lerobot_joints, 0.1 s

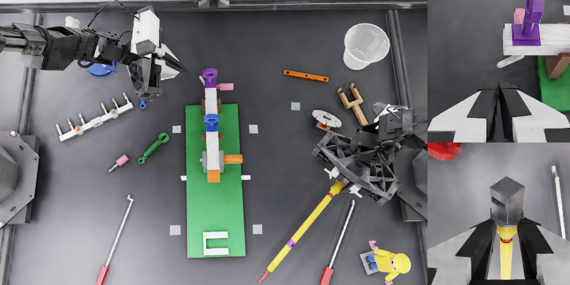R joints -5 -15 57 16 44 117, -28 -240 67, -19 11 -98, -67 -74 5, 17. L joints 43 16 38 -105 35 134, 219 69 68, 2 -82 -58, -100 -3 1, 0. Camera -156 -7 800, 29 1 -96, -1 -100 -1
{"right_j1.pos": -5.0, "right_j2.pos": -15.4, "right_j3.pos": 57.4, "right_j4.pos": 15.7, "right_j5.pos": 43.7, "right_j6.pos": 117.0, "right_grip.pos": 28, "left_j1.pos": 42.5, "left_j2.pos": 15.6, "left_j3.pos": 37.8, "left_j4.pos": -104.7, "left_j5.pos": 34.5, "left_j6.pos": 134.1, "left_grip.pos": 0}

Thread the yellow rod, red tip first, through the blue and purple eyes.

{"right_j1.pos": -5.2, "right_j2.pos": -15.6, "right_j3.pos": 56.6, "right_j4.pos": 15.7, "right_j5.pos": 43.9, "right_j6.pos": 117.1, "right_grip.pos": 0, "left_j1.pos": 42.5, "left_j2.pos": 15.6, "left_j3.pos": 37.8, "left_j4.pos": -104.7, "left_j5.pos": 34.5, "left_j6.pos": 134.1, "left_grip.pos": 0}
